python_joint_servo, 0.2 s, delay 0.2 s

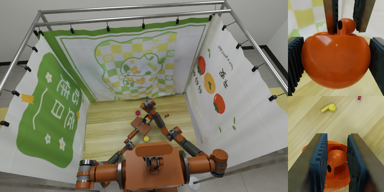R joints 147 -116 -110 -69 -21 126 64, 479 -68 163, 21 -29 -93, -71 -70 6, 16. L joints -83 -90 142 -103 25 13 -21, 462 -37 137, 68 -73 -6, -73 -68 2, 48. Camera -118 41 1395, 54 -3 -84, -8 -100 -2
right.servo_j([2.570, -2.027, -1.921, -1.204, -0.372, 2.205, 1.116])
right.gripper.move(0.016)
left.servo_j([-1.456, -1.572, 2.484, -1.799, 0.441, 0.234, -0.366])
left.gripper.move(0.048)

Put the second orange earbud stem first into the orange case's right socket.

right.servo_j([2.565, -2.022, -1.932, -1.217, -0.374, 2.212, 1.114])
right.gripper.move(0.031)
left.servo_j([-1.464, -1.571, 2.486, -1.806, 0.439, 0.235, -0.368])
left.gripper.move(0.006)
